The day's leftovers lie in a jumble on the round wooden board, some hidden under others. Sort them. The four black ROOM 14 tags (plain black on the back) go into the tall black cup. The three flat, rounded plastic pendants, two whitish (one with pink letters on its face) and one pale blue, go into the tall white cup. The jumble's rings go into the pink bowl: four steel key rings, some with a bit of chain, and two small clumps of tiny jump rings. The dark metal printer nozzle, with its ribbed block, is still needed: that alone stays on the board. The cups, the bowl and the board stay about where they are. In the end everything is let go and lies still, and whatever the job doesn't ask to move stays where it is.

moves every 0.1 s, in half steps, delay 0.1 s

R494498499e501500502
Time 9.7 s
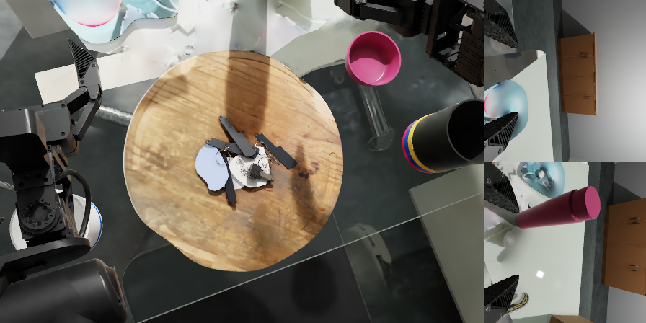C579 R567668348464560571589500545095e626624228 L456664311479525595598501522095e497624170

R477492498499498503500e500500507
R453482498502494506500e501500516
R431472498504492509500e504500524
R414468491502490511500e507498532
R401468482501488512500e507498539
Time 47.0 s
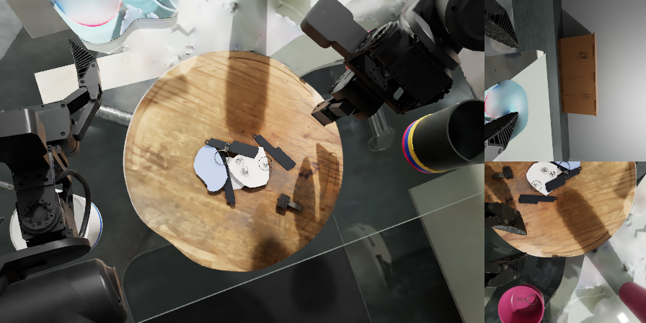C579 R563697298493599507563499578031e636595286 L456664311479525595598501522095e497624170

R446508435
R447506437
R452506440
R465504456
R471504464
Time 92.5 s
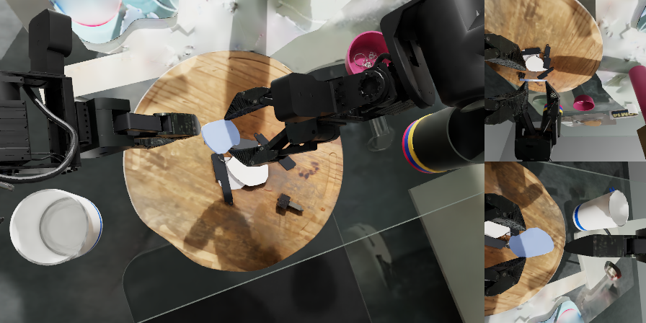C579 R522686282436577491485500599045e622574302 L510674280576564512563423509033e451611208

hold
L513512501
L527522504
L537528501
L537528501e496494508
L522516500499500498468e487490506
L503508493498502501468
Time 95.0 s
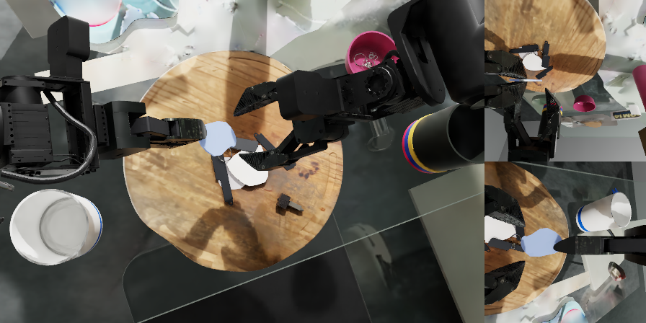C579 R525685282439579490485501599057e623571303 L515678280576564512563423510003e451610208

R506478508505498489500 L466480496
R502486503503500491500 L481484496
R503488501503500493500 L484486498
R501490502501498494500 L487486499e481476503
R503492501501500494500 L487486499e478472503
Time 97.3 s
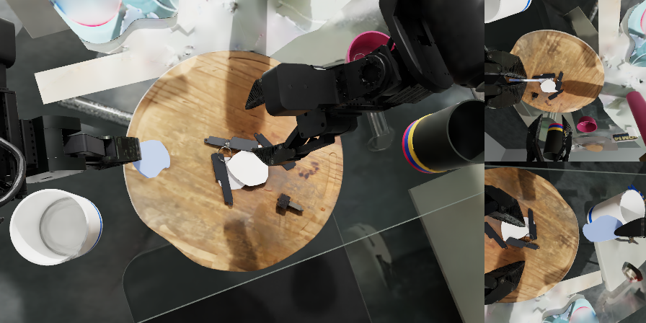C579 R529679283453588493485500599057e619562305 L492665270558581510579441514003e432588198

L457486464496498522498
L455486465496498522498
L449486457495498525498
L457490464496498522498
L459490465496498522498
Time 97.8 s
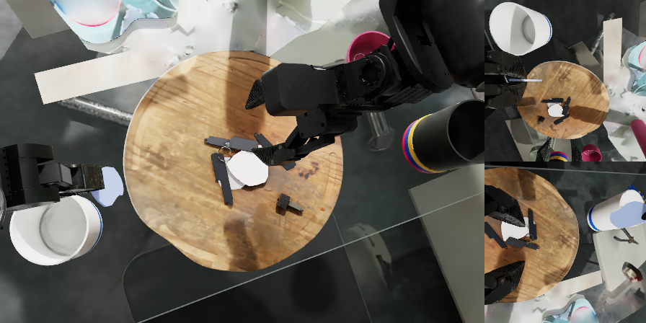C579 R529679283453588493485500599057e619562305 L479661261539592507590460518003e427578190

L458492463496498522498
L459492465496498522498
L477496477496498512498
L483496482498498508498
L479498483498498511498
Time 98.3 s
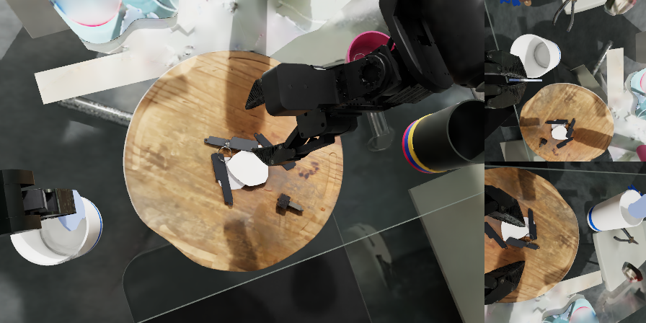C579 R529679283453588493485500599057e619562305 L471659254524597505595476521003e425570185

L478496481498500511498
L484498484498500508498
L487498487497498507498
L488498489497498507498
L488498489499498506498
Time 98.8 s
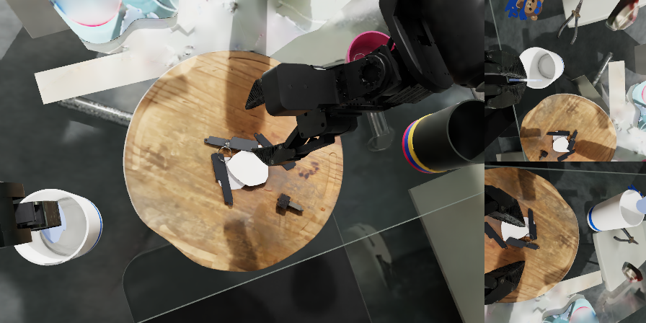C579 R529679283453588493485500599057e619562305 L466659250516599503596484522003e425567183

L488498489499500506498
L489500491499500506498
L494502494
L498502497
hold
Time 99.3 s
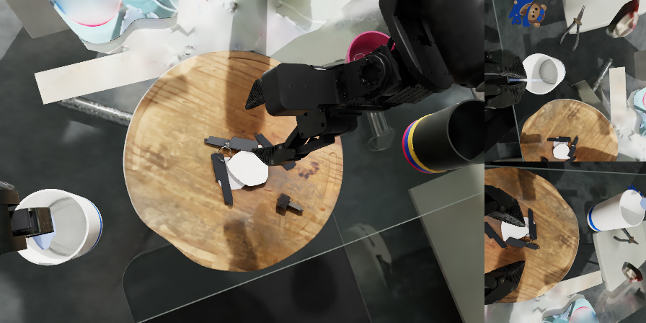C579 R529679283453588493485500599057e619562305 L464658249512599503597488522003e425565182

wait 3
R499506498498514497500 L502522499
R498514497496528493500 L504544499
R494518492493532493496 L509564496
R496518493493532493500 L505572497
R497514495496522493500 L505554497
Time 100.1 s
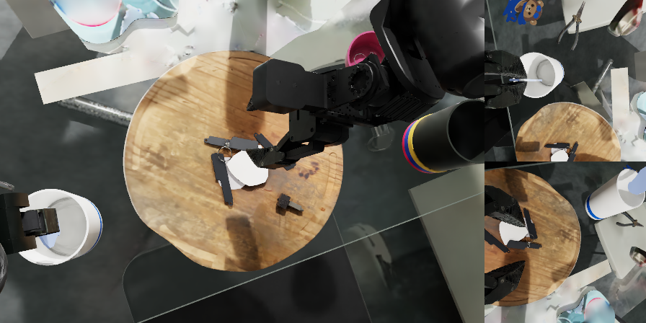C579 R529681283456590499504503600056e617566305 L464668249511599503597488522003e426569183

R496514493497520495500 L506554498
R495516496496528493500 L503564501
R496514493495522496500 L505554497
R494512494495522496495 L503554498
R495516496494528494495 L503564501
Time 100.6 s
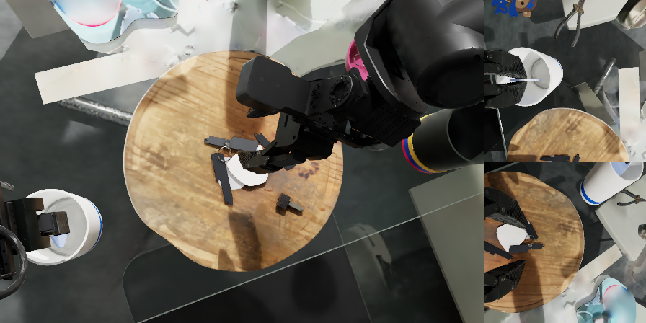C579 R529684282461592505525506597054e615571304 L464682248511599503597488522003e428577185

R494514494495522496500 L505554497
R497516495496524493500 L505552497
R495518496494534492500 L501558502
R493520493493536493495 L505556497
R495522489492536491495 L506546498
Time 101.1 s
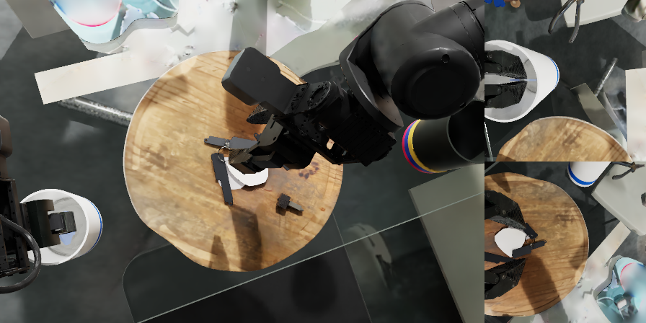C579 R528688282469595510550507586049e612578302 L464696248511599503597488522003e430585187

R494520492493536490494 L504524499500498500514
R492520491493536493500e491544480 L503508501500498500512
R493522490493536493495e494546477 L497502499497500509510
R498524489492538491500 L492504498495500518500
R495522489493538493495 L497500502494500523500
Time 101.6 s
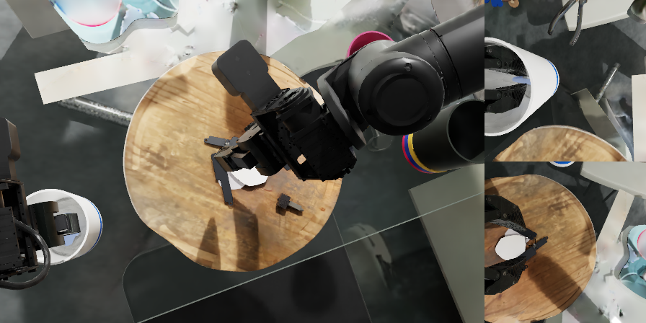C579 R527692281481597513576506565042e610587298 L462701247505600501597494523013e432588188

R494520492494536492500 L491496501494500531500
R495520489492534491495 L503466505497502517500
R493520490493532493500 L511438502
R497514495497524495500 L497444507
R497512492497520495500 L497444507e491482490
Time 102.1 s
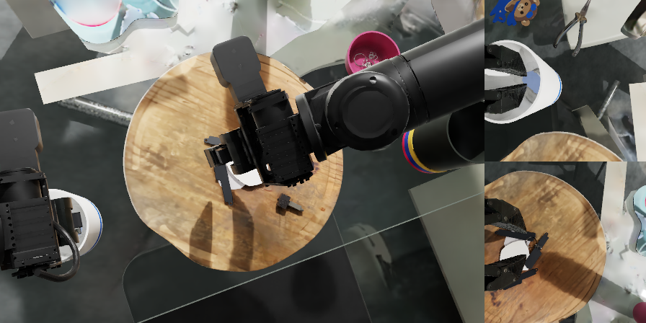C579 R526696280492599512592503539036e606595294 L462694247491600497597510523014e432589189

R499512496497520495500 L501438504e489478488
R497512495497520495500 L501438504
R499512496497516495500 L499448503
R498508497497508499500 L499470506
L497476507
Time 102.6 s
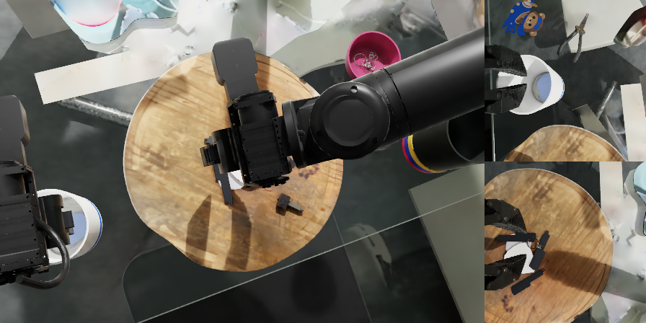C579 R525699278498599510597500525036e603598291 L462681247490600497597510522014e430584187

L499474503
L499472506
L499476506
L499480506
L498482504
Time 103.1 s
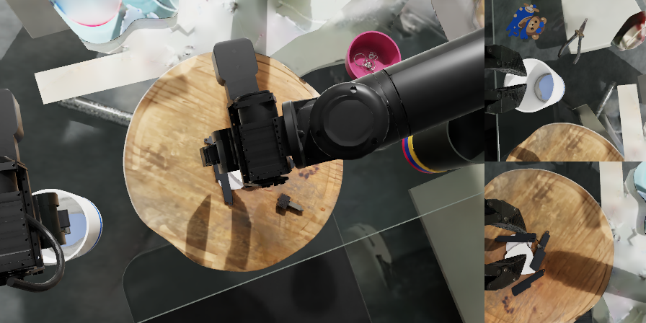C579 R525699278497600510597500524036e603599291 L462675247491600497597510522014e429581187

L499484503
Re494492506 L499484503
Re493492507 L501486504
L499490506e495486503
R498498497 L499496506e495488503
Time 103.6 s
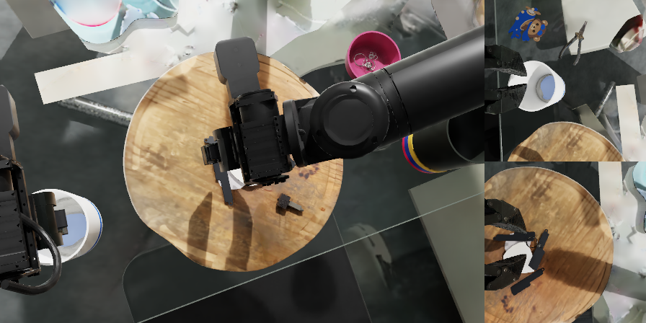C579 R526699279498599510597500523036e603598292 L461672247490600497597510522014e428579186

L499498503
hold
hold
hold
hold
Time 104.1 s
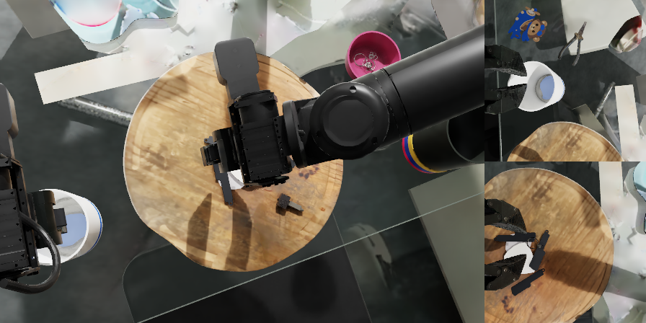C579 R525699278497599510597500524036e602598291 L461672247490600498597510522014e427578187

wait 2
R499518503500506500500
R497538507500512500500
R501550504501516497500
R501550502499516498500
R501538497500508500500
R503528498
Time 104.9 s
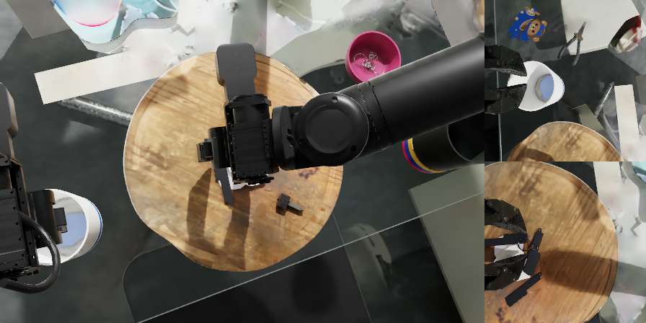C579 R524708280498599510599500514036e600602288 L461672248490600498597510522014e427578187

R502518499
R503514501
R503508501
R503506498
R502504499499500498478e506510491
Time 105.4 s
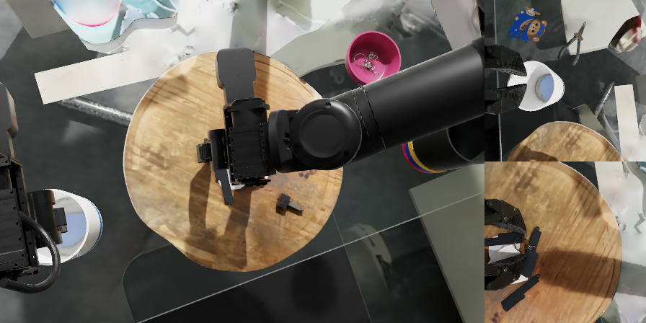C579 R525711280498599511599500513036e599603287 L461672248490600498597510522014e427578187

R502504499499500498478e506510491
R503504498500500500483
R507504500500500500491
R507504500499500498491
R506502501499500498491
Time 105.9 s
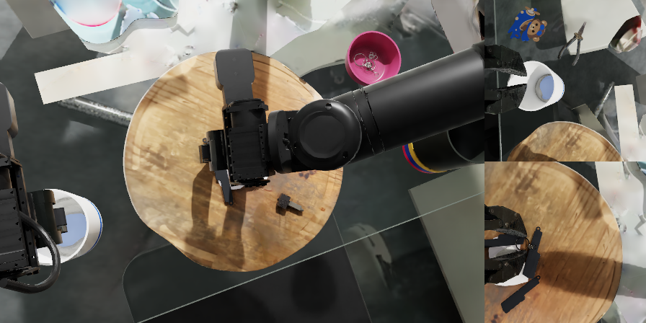C579 R524711280498599510599501513024e600604286 L461672248490600498597510522014e427578187

R506494501
R504484499
R502462499
R501444502
R515448504501486502490
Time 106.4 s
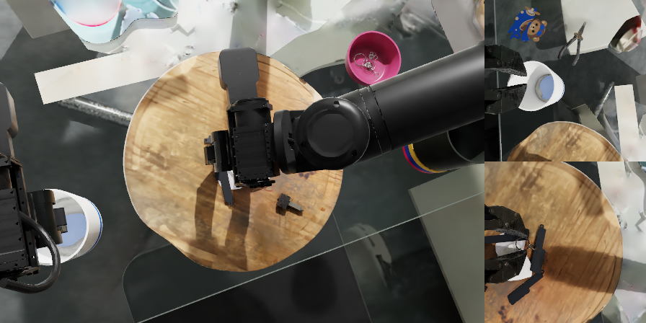C579 R526707279500600510599499513024e602603287 L461672248490600498597510522014e427578187

R528456503501472502490
R542460505501466502490
R546460507501466502490
R549460508501466502490
R548460506501466502490
